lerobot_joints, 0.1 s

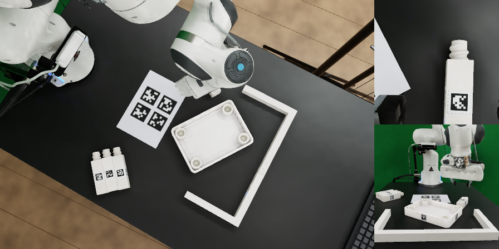R joints 5 11 7 -144 18 138 72, 389 118 112, -32 19 -93, 52 85 0, 57. Camera 479 -200 1058, -7 16 -98, 91 42 1
{"j1.pos": 5.4, "j2.pos": 10.6, "j3.pos": 7.0, "j4.pos": -143.5, "j5.pos": 18.0, "j6.pos": 138.4, "j7.pos": 72.0, "grip.pos": 71}

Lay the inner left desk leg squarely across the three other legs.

{"j1.pos": 5.9, "j2.pos": 12.3, "j3.pos": 7.0, "j4.pos": -142.3, "j5.pos": 19.0, "j6.pos": 138.9, "j7.pos": 72.7, "grip.pos": 73}
